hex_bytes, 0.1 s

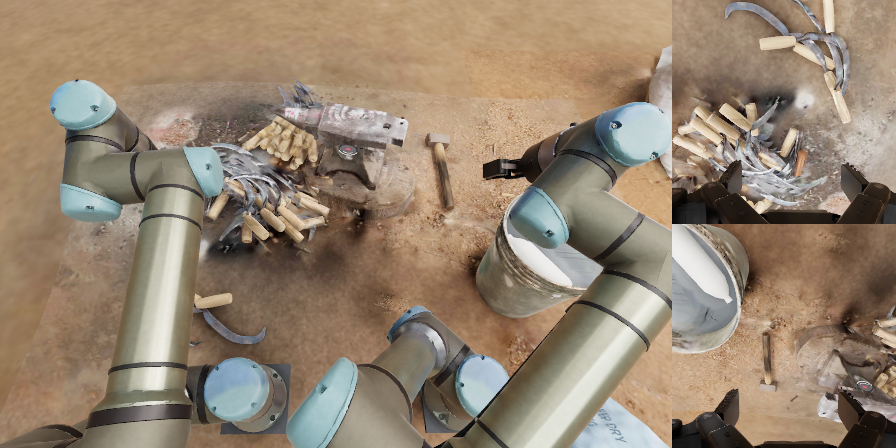R 357 570 463, 1 87 50, -100 1 0, 87. L -389 639 499, -8 95 29, -100 -8 1, 88. Camera 1197, 0 86 52, 100 0 0

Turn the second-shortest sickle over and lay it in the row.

80080080080080080001B8A29BF91D8338747E7000
